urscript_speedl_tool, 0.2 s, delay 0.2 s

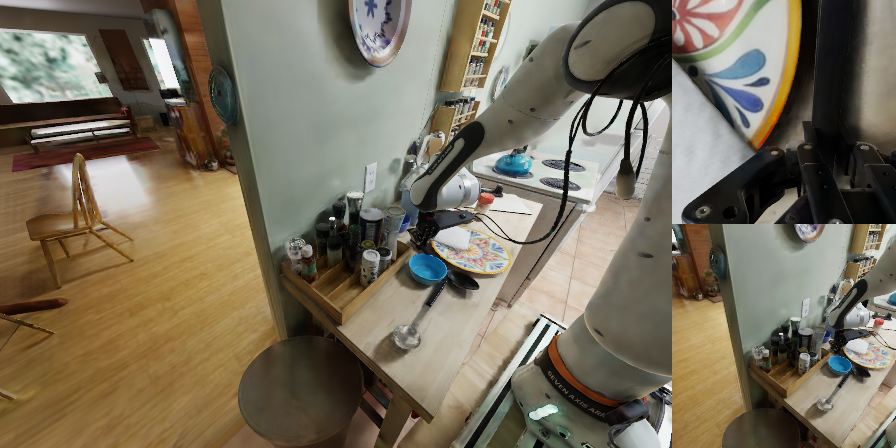R 321 554 666, 0 100 0, -93 0 -38, 19. Camera 568, 0 57 82, 100 0 0

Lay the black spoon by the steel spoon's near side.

speedl(in_tool([0.011, 0.016, -0.029, 0.00, 0.00, -0.18]), a=5)
rq_move(255)
